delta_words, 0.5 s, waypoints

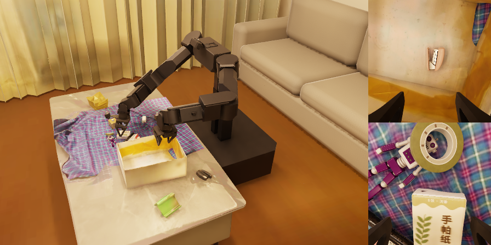R -364 1164 1608, -15 97 -17, 3 18 98, 81. L -102 1023 1324, -15 99 9, 87 9 49, 53. Base. Camera 1200, 0 56 83, 100 0 0

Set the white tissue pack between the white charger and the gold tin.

R left 1 down 13 cw 1 close 7 L right 0 tipaway 0 open 1 B500500500
